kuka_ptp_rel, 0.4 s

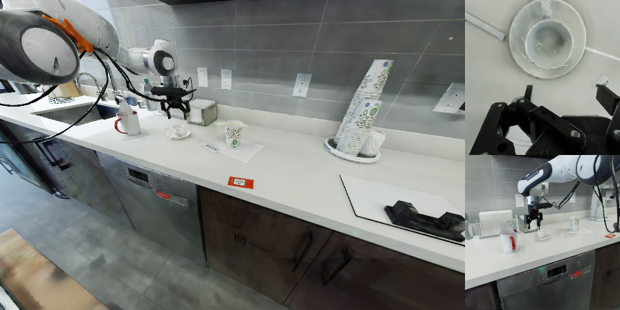R joints 10 53 1 -50 -1 107 -9, 782 139 72, 3 0 -100, -33 94 -1, 88. Camera 162 -456 359, 78 32 -53, 40 -91 4

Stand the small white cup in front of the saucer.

PTP_REL {A1 -1.79, A2 -9.54, A3 0.04, A4 -17.53, A5 0.10, A6 6.85, A7 -6.53}
